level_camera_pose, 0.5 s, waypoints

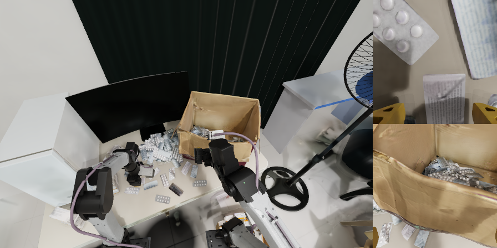R 89 551 374, -12 52 85, 99 2 12, 94. L -276 845 388, 8 100 3, 4 2 -100, 52. Camera 875, -2 73 68, 100 2 0
R522638343488552585599502512094 L431711347508600503504502400052

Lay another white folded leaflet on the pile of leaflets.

R522638343488552585599503512094 L431716346509600499506498400052
